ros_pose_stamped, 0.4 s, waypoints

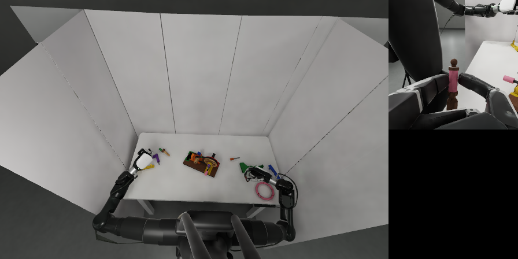R 320 -287 210, -37 92 -13, 93 37 -6, 10, tips -6 134 174, -5 165 174, -9 119 109, -35 125 113, -59 129 105. L 497 380 228, 91 24 -33, 34 -90 29, 33, tips 8 121 181, 8 178 179, 12 121 112, 39 124 115, 64 129 106. Camera -107 55 1200, 64 -1 -77, 1 -100 1
right_pose: {position: {x: 0.3199, y: -0.2867, z: 0.2098}, orientation: {x: -0.439, y: -0.610, z: -0.350, w: 0.559}}
right_gripper: {position: 0.0101}
right_thumb: {thumb_x: -0.0063, thumb_y: 0.1342, thumb_z: 0.1741}
right_index: {index_x: -0.0047, index_y: 0.1655, index_z: 0.1743}
right_middle: {middle_x: -0.0089, middle_y: 0.1188, middle_z: 0.1086}
right_ring: {ring_x: -0.0346, ring_y: 0.1251, ring_z: 0.1131}
right_little: {little_x: -0.0587, little_y: 0.1288, little_z: 0.1054}
left_pose: {position: {x: 0.4965, y: 0.3800, z: 0.2284}, orientation: {x: 0.783, y: 0.226, z: 0.579, w: 0.016}}
left_gripper: {position: 0.0335}
left_thumb: {thumb_x: 0.0082, thumb_y: 0.1214, thumb_z: 0.1811}
left_index: {index_x: 0.0081, index_y: 0.1780, index_z: 0.1792}
left_middle: {middle_x: 0.0118, middle_y: 0.1214, middle_z: 0.1120}
left_ring: {ring_x: 0.0389, ring_y: 0.1244, ring_z: 0.1152}
left_little: {little_x: 0.0640, little_y: 0.1291, little_z: 0.1058}

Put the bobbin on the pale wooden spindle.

right_pose: {position: {x: 0.3160, y: -0.2743, z: 0.2059}, orientation: {x: -0.430, y: -0.608, z: -0.354, w: 0.565}}
right_gripper: {position: 0.0000}
right_thumb: {thumb_x: -0.0063, thumb_y: 0.1340, thumb_z: 0.1741}
right_middle: {middle_x: -0.0089, middle_y: 0.1188, middle_z: 0.1084}
right_ring: {ring_x: -0.0345, ring_y: 0.1251, ring_z: 0.1129}
left_pose: {position: {x: 0.4966, y: 0.3799, z: 0.2286}, orientation: {x: 0.783, y: 0.226, z: 0.580, w: 0.016}}
left_gripper: {position: 0.0383}
left_thumb: {thumb_x: 0.0080, thumb_y: 0.1222, thumb_z: 0.1809}
left_index: {index_x: 0.0081, index_y: 0.1779, index_z: 0.1791}
